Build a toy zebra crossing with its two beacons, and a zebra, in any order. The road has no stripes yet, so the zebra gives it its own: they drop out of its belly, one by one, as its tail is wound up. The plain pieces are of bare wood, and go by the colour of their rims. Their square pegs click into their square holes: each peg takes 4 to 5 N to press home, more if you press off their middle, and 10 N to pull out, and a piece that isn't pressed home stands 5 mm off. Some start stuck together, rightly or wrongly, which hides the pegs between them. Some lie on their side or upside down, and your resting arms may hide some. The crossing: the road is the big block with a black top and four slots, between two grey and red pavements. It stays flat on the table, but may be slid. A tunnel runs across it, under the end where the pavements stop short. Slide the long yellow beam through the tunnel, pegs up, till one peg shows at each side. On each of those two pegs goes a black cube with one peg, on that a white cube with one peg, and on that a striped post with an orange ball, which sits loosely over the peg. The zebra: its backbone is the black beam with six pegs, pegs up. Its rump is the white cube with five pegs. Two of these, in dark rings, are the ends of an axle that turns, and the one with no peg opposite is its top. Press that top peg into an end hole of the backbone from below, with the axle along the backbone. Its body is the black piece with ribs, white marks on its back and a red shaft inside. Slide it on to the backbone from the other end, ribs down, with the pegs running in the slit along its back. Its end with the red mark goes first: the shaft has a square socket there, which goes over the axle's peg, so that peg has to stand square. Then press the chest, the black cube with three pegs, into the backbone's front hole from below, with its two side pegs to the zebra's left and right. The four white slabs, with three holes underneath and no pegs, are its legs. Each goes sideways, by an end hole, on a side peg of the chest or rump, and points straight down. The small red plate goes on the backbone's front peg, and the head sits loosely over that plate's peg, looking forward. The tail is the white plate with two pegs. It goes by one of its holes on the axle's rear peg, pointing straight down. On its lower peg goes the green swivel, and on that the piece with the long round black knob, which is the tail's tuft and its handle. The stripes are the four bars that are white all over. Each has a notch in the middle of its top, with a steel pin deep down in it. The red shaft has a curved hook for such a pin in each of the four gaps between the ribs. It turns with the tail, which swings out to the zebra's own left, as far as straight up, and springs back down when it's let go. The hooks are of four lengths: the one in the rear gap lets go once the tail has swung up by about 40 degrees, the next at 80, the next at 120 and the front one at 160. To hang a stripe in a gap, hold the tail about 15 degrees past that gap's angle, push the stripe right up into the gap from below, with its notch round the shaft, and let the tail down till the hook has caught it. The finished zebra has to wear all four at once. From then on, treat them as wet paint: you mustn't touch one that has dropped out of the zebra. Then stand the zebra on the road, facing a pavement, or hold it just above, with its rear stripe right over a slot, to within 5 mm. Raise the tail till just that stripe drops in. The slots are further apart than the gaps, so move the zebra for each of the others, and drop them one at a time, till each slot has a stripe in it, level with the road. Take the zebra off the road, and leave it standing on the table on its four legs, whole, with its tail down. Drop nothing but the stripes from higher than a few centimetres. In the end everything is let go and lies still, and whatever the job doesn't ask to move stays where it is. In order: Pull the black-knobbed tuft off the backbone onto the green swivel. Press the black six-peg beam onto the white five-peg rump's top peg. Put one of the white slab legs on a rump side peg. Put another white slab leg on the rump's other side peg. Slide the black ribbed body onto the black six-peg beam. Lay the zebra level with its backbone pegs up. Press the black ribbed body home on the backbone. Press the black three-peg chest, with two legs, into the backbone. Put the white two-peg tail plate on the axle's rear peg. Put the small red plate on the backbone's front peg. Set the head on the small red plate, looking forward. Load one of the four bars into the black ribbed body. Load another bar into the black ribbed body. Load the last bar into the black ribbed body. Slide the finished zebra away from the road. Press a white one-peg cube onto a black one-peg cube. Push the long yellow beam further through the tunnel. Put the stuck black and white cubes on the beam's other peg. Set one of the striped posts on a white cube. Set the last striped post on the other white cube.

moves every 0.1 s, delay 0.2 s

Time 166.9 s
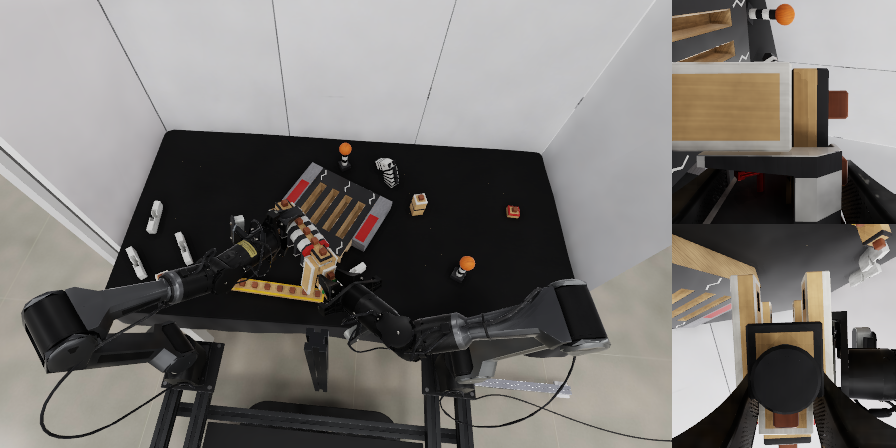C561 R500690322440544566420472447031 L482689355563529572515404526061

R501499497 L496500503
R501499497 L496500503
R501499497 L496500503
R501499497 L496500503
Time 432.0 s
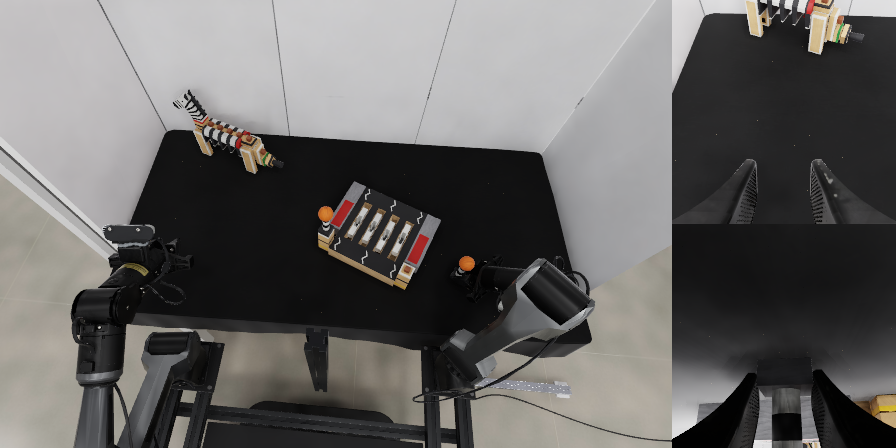C561 R585732343449576539438499421030 L421674332500562579600500500030

R500495500
R500490500
R493477498
R486466496499499499490
R467457490500496498490
R452454484500494496490
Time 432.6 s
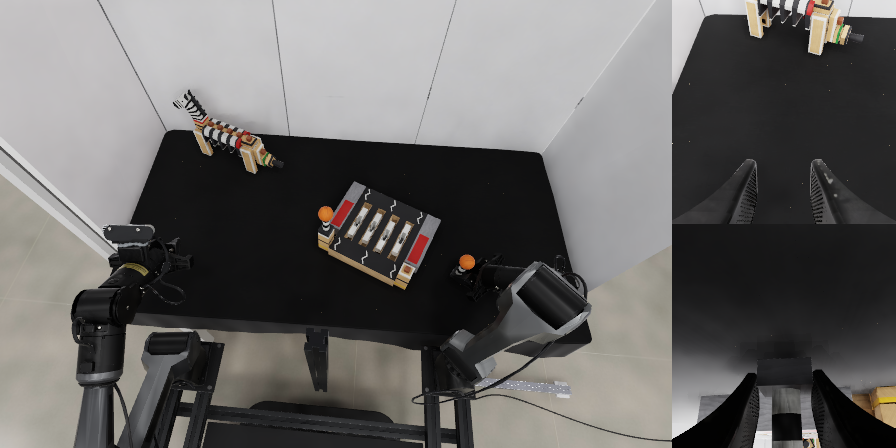C561 R583727343450577540438500422030 L421674332500562579600500500030

R437453483501491497490
R428454483500490499490
R433463488498490503490
R440472493497491505490
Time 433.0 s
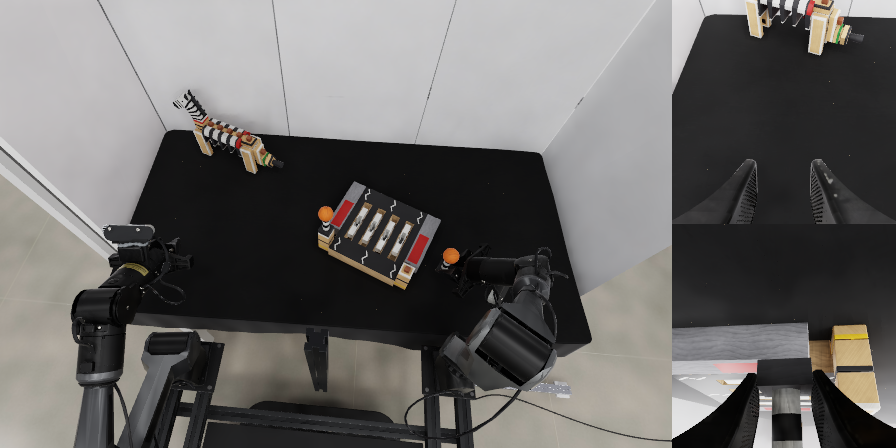C561 R565712339449578537447505416030 L421674332500562579600500500030

R461486499497494504490
R478495502499498503490
R492499504
R498501505
